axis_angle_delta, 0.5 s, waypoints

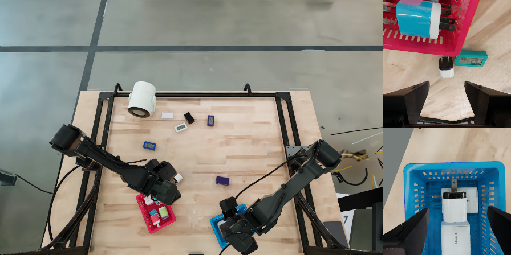R -269 -124 89, -13 31 -94, 92 38 0, 53. L -85 106 74, 29 -40 -87, 81 59 0, 53. Camera -292 21 1027, 43 0 -91, 0 -100 0

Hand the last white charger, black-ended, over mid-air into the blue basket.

right position: 0.0 0.0 0.0; rotation: 0.20 0.94 0.27 0.1; gripper: 5.4
left position: 1.5 -1.9 -4.2; rotation: 0.70 0.69 -0.18 0.1; gripper: 5.4
